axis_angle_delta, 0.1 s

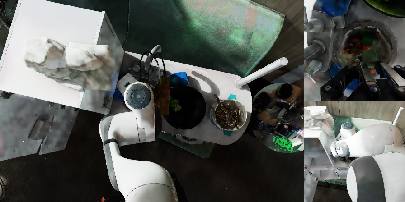R 590 -218 64, 16 -2 -99, -92 36 -16, 29. Camera 406 -201 1051, 16 -6 -99, -33 -95 0

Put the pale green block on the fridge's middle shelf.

position: -1.8 0.9 1.1; rotation: 0.15 -0.11 -0.98 3.5; gripper: 0.0
